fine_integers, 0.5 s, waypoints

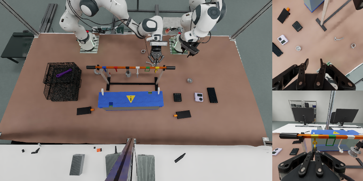R 416 181 288, 90 1 -44, 1 -100 0, 4. L 292 436 279, 1 0 -100, -65 -76 0, 48. Camera 868 27 1050, -31 0 -95, -1 100 0
41593,18059,28842,-26661,-173,-16570,446,29165,43625,27881,-29444,10909,-85,4840

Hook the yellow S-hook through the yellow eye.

42003,18103,28663,-26667,-177,-16591,0,29184,43627,27888,-29436,10892,-111,4882
